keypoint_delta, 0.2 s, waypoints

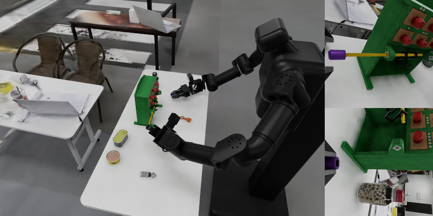R 81 998 1184, -93 21 -30, -31 0 95, 18. L -61 896 775, -42 51 75, 70 71 -9, 36. Camera 1042, 0 69 73, 100 0 0

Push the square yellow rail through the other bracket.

R500501501494499517505499483 L490511516503505499497499501
